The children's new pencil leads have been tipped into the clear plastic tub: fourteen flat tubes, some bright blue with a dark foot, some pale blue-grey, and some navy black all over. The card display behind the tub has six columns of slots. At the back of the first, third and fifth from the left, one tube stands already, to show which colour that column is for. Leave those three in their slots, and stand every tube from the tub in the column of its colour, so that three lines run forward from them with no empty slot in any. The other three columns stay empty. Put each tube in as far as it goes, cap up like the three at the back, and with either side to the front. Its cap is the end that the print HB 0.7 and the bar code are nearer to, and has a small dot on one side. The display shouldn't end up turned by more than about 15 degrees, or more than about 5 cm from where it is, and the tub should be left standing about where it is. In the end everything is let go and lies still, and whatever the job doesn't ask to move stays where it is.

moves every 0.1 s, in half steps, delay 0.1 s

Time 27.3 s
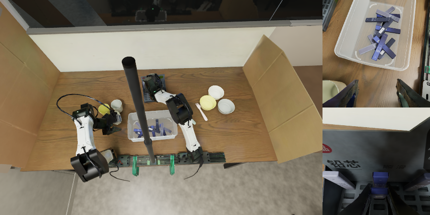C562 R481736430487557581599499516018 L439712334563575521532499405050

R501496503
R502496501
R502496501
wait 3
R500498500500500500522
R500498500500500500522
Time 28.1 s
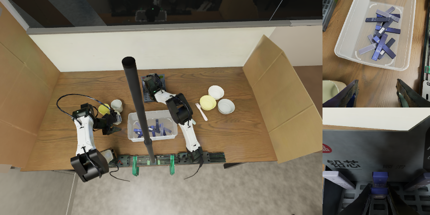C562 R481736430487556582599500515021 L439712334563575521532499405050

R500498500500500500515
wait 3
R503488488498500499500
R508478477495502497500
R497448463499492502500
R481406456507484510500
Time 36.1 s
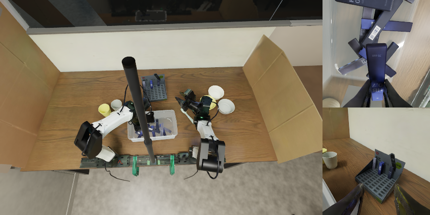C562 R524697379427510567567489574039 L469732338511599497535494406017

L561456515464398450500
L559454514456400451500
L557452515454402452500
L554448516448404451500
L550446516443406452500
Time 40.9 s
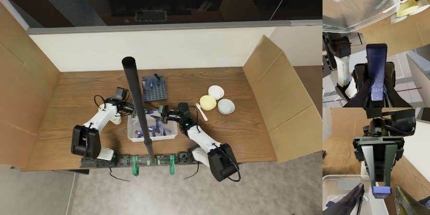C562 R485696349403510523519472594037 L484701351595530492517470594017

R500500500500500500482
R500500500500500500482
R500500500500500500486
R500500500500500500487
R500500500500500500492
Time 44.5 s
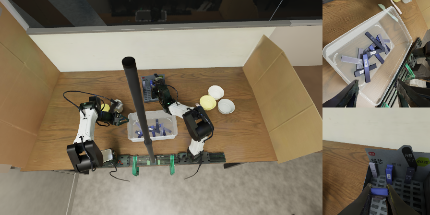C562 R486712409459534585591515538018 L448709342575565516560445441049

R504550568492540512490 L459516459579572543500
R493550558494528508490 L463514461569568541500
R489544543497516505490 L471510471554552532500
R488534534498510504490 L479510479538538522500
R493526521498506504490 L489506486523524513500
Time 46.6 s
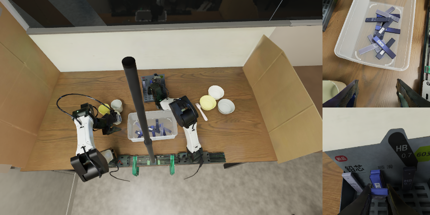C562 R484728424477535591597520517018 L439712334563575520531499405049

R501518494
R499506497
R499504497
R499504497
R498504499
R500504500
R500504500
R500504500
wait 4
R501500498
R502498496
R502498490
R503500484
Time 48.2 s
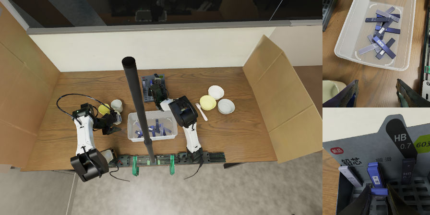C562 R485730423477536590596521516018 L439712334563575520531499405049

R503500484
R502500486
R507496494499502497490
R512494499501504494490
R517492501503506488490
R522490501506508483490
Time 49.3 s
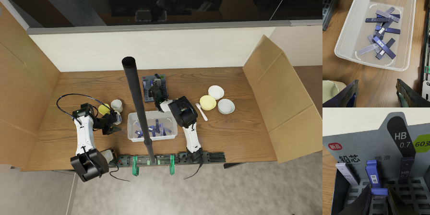C562 R486731422481536591598514515018 L439712334564574520531499405049

R503498499501498494490
R503498499501498494490
R502496501
R502496501
R504496502
R502496501
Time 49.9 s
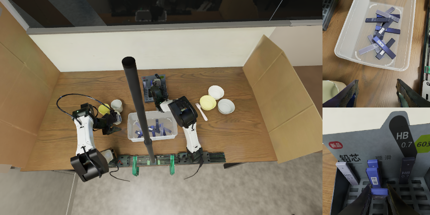C562 R486731422480536591598512516018 L439712334564574520531499405049

R504496502
R504494502
R504494502
R504494502
R504494502
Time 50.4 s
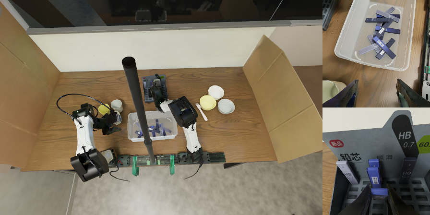C562 R486732421480536591598510517018 L439712334564574520531499405049

R504494502
R502506501495500497490
R502518501489502495490
R496516505486500491490
R492514507482498487490
R490516511478498485490
R490514513476498485490
R488510516482500487490
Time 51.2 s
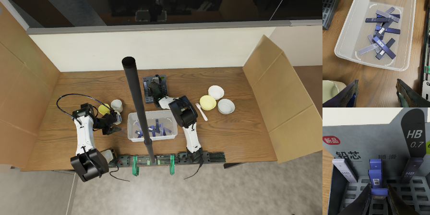C562 R485734422484550585599504517018 L439712334564574520531499405049

R483498523490502493490
R483496523
R486496520
R488494516505502503490
R490494517505502504490
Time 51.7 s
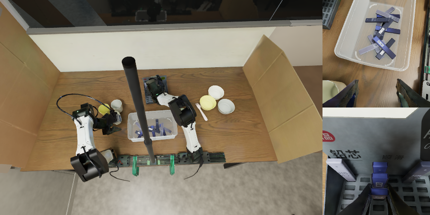C562 R485736423487558580599499516018 L439712334564574520531499405049

R491494515505502504490
R489494515505502504490
R489494515505502504490
R489494515505502504490
R491494515505502504490
R492494512
R495494506
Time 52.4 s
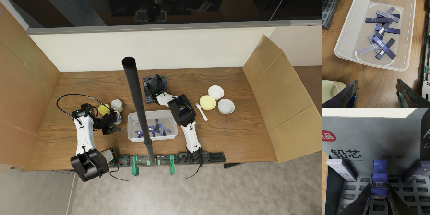C562 R484736424487557581599499516018 L439712334564574520531499405049

R496496505
R497496503
R497496501
R497496501
R497496501
R497496501
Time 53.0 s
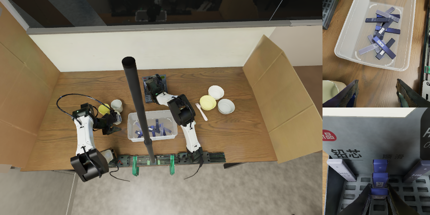C562 R484736425487557581599499516018 L439712334564574520531499405049

R498496499
R498496499
R498496499
R498496499
R498496499
R498496499
R492504503500498500490
R485510504499496497490
R479510508499494497490
R477508507499492497490
R478508505497492497490
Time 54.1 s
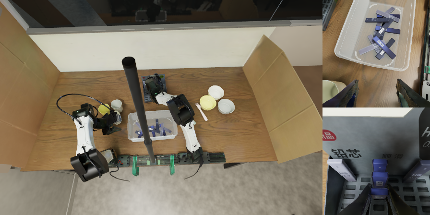C562 R482736427487556582599500516018 L439712334564574520531499405049

R476510504497490497490
R481502502499492497490
R487496499499492497490
R493498497499494497522
R493498497499494497522
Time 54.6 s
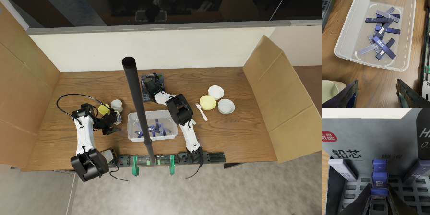C562 R479735428485555582598501517021 L439712334564574520531499405049

R493500497497494497515
R497500497497494497500
R497502497497496497500
R500504496498496495500
R504494486496498494500
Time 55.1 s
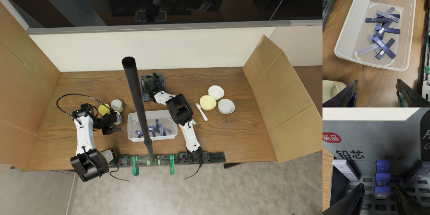C562 R478735428484556582598501519039 L439712334564574520531499405049

R509484476494498493500
R498450466500492500500 L491516514474476514500
R485414460506486507500 L483532527445454528500
R507394461509480513500 L496538547435440540500
R532396469509474518500 L508534563435434549500
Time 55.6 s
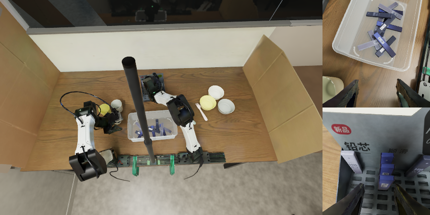C562 R477731423481558579597500523039 L440715336557581516539490409049

R564416472509470518500 L532530574447426553500
R592430478509468518500 L545524583463420556500
R603436468513466515500 L569518585483416552500
R597434457516462514500 L588514587498412547500
R591432436522456515500 L609512575512414536500
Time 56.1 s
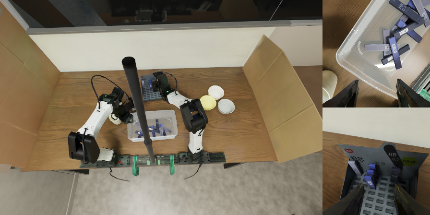C562 R491715420462548579592510538039 L454721349528596504570483431049

R590430425527454513500 L621510567522418528500
R590438405531452510500 L628510548530422516500
R584442389534450507500 L631510541534426507500
R578452371539450502500 L630514525535434496496
R571458357542450500500 L633516518535440490500
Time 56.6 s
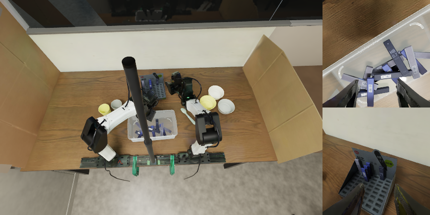C562 R513701407441528576580508560039 L483725355512597522591497459049

R563476355539458496500 L609538502528458491500
R557492359536466494500 L590556491523474493500
R544508386524478496500 L535566490514484504500
R537518411514488498500 L487578485504488515500
R520518443505492498500 L473556496503490517500
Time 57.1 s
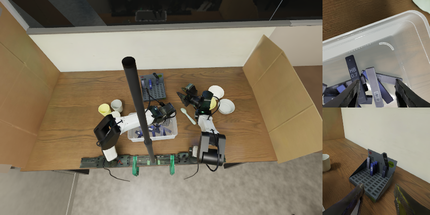C562 R527695386429512570569491572039 L504733352516593534596494473046

R508516464 L484530506506494511500
R501512478 L495512511510496507500
R504516482 L498508510510496507500
R505516485 L496508509510496507500
R507516485 L496508509508496506500
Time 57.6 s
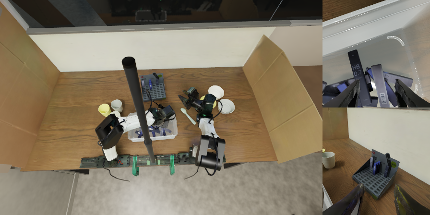C562 R529696381427510567566488574039 L501739351510594533597498476046

R505512489 L497508507506498505500
R503506495 L498508504505498504500
R502504496 L499504502
hold
hold
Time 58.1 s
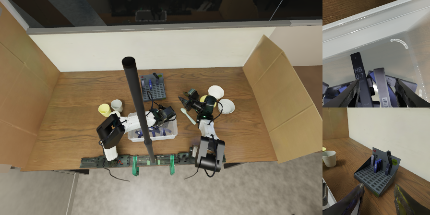C562 R529697379427510567567489574039 L500740352507593536597501478046

hold
hold
L496512485490484498495
L490522469481468498495
L500528467482466496492
L516522474486470491494
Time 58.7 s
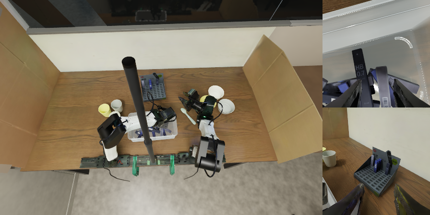C562 R529697379427511567567489574039 L499742350503594534599502486040

L527512484492482490493
L530506492495490491500
L528504497498496490500
L527504504500498491500
L517506501498500495500
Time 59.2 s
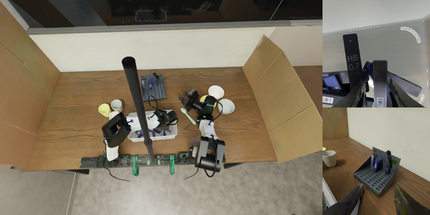C562 R530697379427511567567489574039 L501747347501595531600500496032

L508512497
L504512495495500497500
L499512493494500499500
L497512492493500501500
L499508493
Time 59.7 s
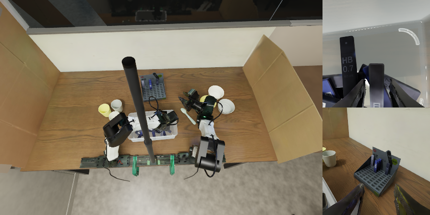C562 R530697379427511567567489574039 L501749348502595531600500496032

L500504496
L502502496
L502502496
L502502496
L502500496496500498495
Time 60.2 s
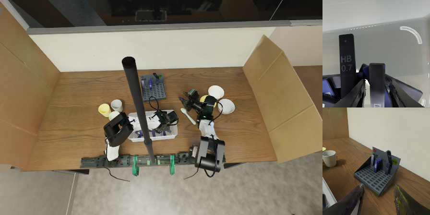C562 R530697379427511567567489574039 L501750347501596530600500496032

L501500498498500499495
L500500500498500499492
L500498500500500500492
L500498500500500500492
L500498500500500500492
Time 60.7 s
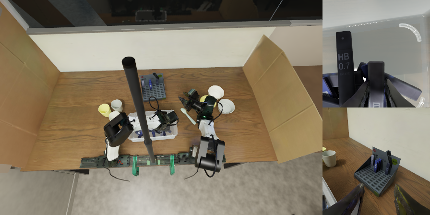C562 R530697379427511567567489574039 L502750347502596528600499496021

L499498502500500500492
L499498502500500500492
L500498500500500500495
L502498501500500500506
hold
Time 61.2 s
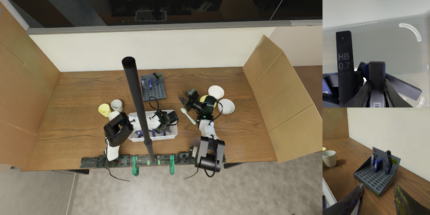C562 R530697379427511567567489574039 L502750347502596528600499496018

hold
L505480503503500497500
L508464502504500495500
L495450497499502502500
L484438497497502507500
L503416497485492489500
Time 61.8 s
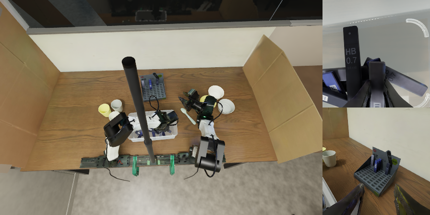C562 R530697379427511567567489574039 L499748345496597525600505496018

L525398498475482469500
L518400513464460450500
L500410520455444444500
R475502488501494498500 L484426515447436443500
R452506475502488496500 L484432506445434442500
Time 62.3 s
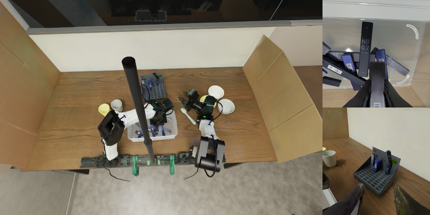C562 R529697379427511567567489574039 L496735347508600504598491518018

R417506451505478494500 L488428497444436441500
R394504433508470493500 L486426491441436442500
R390504418510466492505 L484424488439438441500
R395506412512466492505 L481422489438438438500
R406508408511466494500 L478420494445442442500
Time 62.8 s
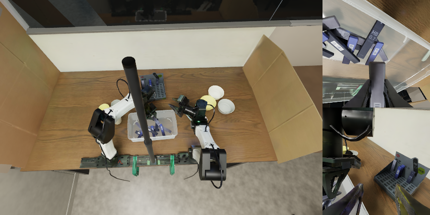C562 R511698365415511552550485585042 L489725351543588482573477564018

R414508405511466494500 L473418501453446445500
R434508419511472496500 L474430503466458455500
R448506432510476498500 L473444505476466467500
R471506462505486498500 L488462497486480478500
R485504484503494499500 L498472490493490486500
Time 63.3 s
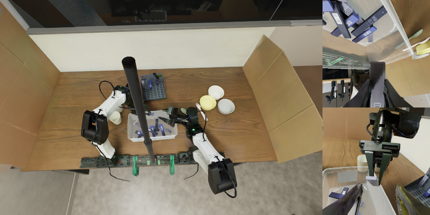C562 R497699348406510533530478593043 L482716355568570481544481588018

R493504497 L504478486496496489500
R492504498 L502482490500498491500
R494502499 L501484489500498491500
R494502499 L501484489499498493500
R496502500 L501486494501498494500
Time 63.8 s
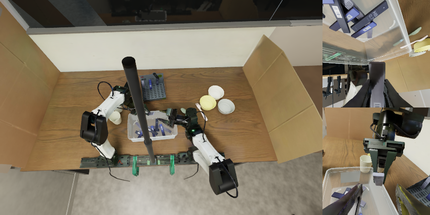C562 R495699346405510530527477593043 L481714354572567481540482590018

R497502501 L501492498
hold
hold
hold
hold
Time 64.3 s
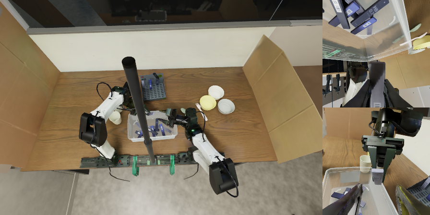C562 R495699346405510530527477593043 L481712353574565482539482590018

R490484513507508508500
R480470528515516516500
R470494526501514512500
R467528520482510505500
R470536513479506502500
R475524511484504501500
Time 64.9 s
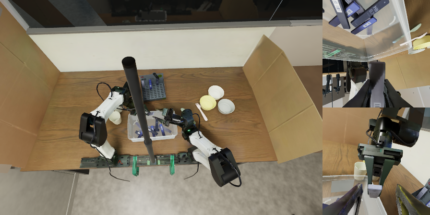C562 R489698348406502533531471591043 L481712353574565482539482590018

R481514509488502501500
R486510507489500499500
R491502505493502501500
R496494505
R497492505
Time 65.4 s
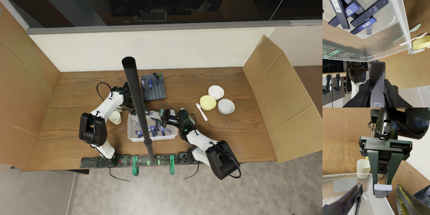C562 R485702348406505532530475592043 L481712353574565482539482590018

R499492506
R500492504
R500492504
R500492504497500501491
R498492504499500502491
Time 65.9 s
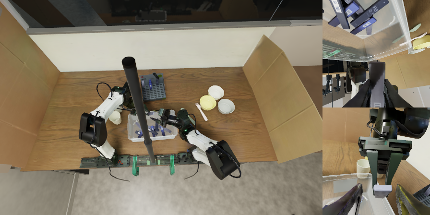C562 R485702348406505533531476592043 L481712353574565482539482590018

R498492504500500500482
R498490504502500501482
R498490504502500501482
R500492500502498501486
R498492499502498501487
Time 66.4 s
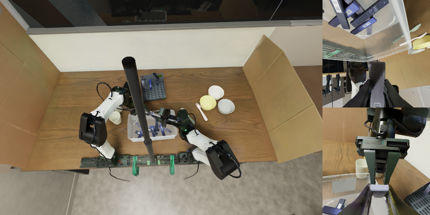C562 R485702349406506535532478592018 L481712353574565482539482590018

R498492499502498501492
R498492499502498501492
R498494499502498501492
R499494497
R499494497
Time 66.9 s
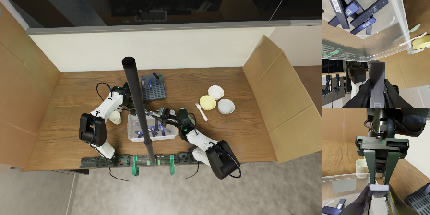C562 R485702349406506534532478592018 L481712353574565482538481591018

R499494497
R499494497
R499494497
R499496497
R499494497
R499496497
R499496497
R499496497
R499496497
R499496497
R499496497 L500500500500500500523
R499496497 L500500500499500502523
R502504501 L500500500500500500512
R506520505496506498490
R506520507495508497490
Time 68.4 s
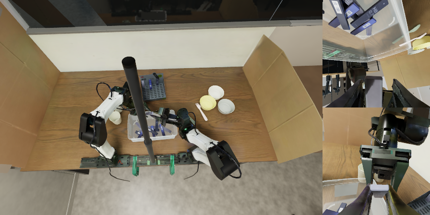C562 R484698348405503530528475593018 L481712354574565482538481590040

R506524507493508497490
R506526505494506495490
R506524505493506497490
R504520502495504497490 L483488499512514497500
R501512503 L467478496527528495500
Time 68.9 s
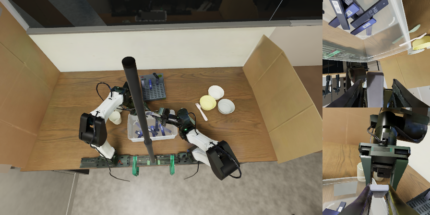C562 R484699348405504531530476592018 L481712354574565482538481590040

R501506503 L444472503557544491500
L432474513584554486500
R500506544482520501490 L426478503601564487500
R500508586467540500490 L425478490607568488500
R492500631459554503490 L429488476606572494505
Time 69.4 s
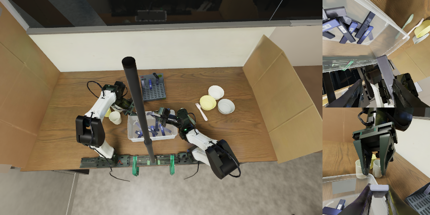C562 R485704351407509537535482592018 L469709354574567487556451567040

R484472653465560508490 L432498471605574498505
R480470663466564511490 L436504468602576503500
R482480662466566511490 L437504464603578506500
R485488656470566513490 L442506464601578510500
R486494650474566512490 L445506461602580512500
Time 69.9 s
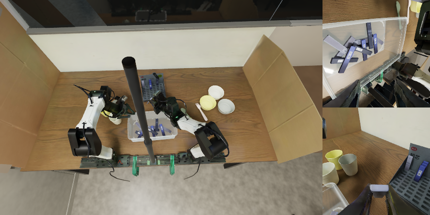C562 R481707380427525564567505574018 L456708349572569500569428501044

R486502639479564512490 L450510459601580516505
R487506633483564512490 L453510458599582519505
R488512622488560512490 L457512456596582522500
R487514613490558513490 L458514456595584524500
R484518601492552512490 L465518457586578524500
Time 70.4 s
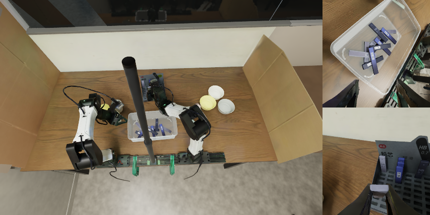C562 R478714404453535581588515545018 L446709342568572511562451439049

R479518592497546512490 L468518459579572525500
R472518580502534510490 L477516465561554521505
R465518572503524508490 L482512472543538516505
R467514557504514506490 L491508481524524509500
R472508546505508504490 L497506488514514504500
